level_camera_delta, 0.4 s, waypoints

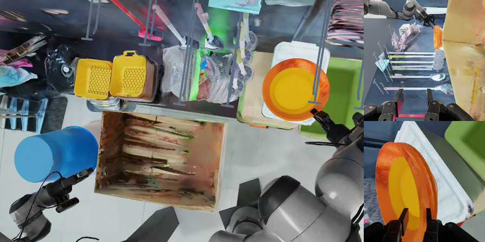R 260 1249 25, -43 70 57, 41 71 -57, 31. L -645 1124 -210, 86 1 51, -1 100 -1, 40. Camera 1999, -21 98 0, 98 21 0

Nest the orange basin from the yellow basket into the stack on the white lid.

R549454435498499499499 L500500500499501500501
